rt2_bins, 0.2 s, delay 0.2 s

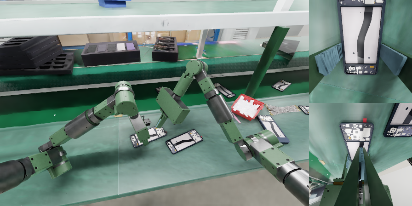R 561 -18 62, -20 41 -89, -90 -44 0, 0. L 535 57 15, 8 -16 -98, -90 -44 -1, 70. Base. Camera 138 3 565, 75 0 -66, 1 -100 1

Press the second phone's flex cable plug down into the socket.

0 126 121 130 128 128 128 92 128 128 128 128 128 128 0 128 128 128
